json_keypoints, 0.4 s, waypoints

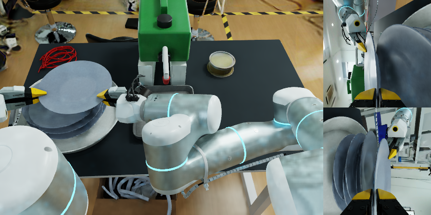R 649 216 171, 35 87 -34, 16 30 94, 5. L 664 408 169, 38 -90 -23, -8 22 -97, 3. Camera 57 38 845, 63 -2 -78, -2 -100 1
{"right": {"points": [606.4, 111.4, 212.2, 646.7, 212.2, 159.5, 650.6, 219.8, 183.0]}, "left": {"points": [618.8, 515.7, 196.8, 663.1, 410.6, 157.8, 664.9, 405.6, 180.3]}}

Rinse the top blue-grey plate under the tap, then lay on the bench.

{"right": {"points": [603.4, 88.8, 211.9, 644.0, 190.3, 161.4, 647.2, 196.4, 180.1]}, "left": {"points": [616.1, 492.3, 195.6, 660.3, 386.6, 158.6, 662.0, 382.4, 178.1]}}
